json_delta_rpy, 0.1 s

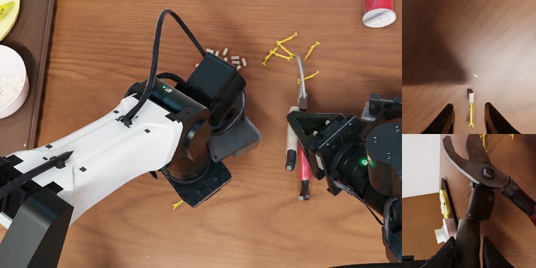R 310 -35 87, 66 66 -36, -29 -23 -93, 20. L 243 101 42, 3 -2 -100, -77 -64 -1, 23. Camera -8 -1 868, 36 11 -93, 6 -99 -10

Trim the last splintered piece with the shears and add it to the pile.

{"right": {"grip": 0.00}, "left": {"position": {"x": -0.1, "y": 0.1, "z": -2.3}}}
